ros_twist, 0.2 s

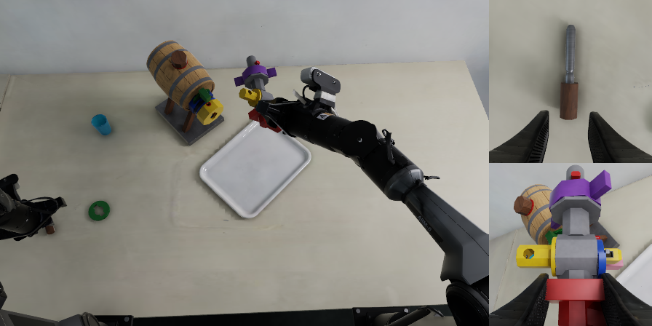R 406 -65 272, 65 58 -49, 15 -73 -66, 42. L 249 465 55, 15 10 -98, 51 -86 -1, 34. Camera 2 -4 857, 44 -1 -90, -3 -100 0

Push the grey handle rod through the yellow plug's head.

right_twist: {linear: {x: 0.000, y: 0.000, z: 0.000}, angular: {x: 0.00, y: 0.00, z: 0.00}}
right_gripper: {position: 0.028}
left_twist: {linear: {x: 0.012, y: 0.005, z: -0.053}, angular: {x: 0.01, y: -0.01, z: 0.00}}
left_gripper: {position: 0.034}
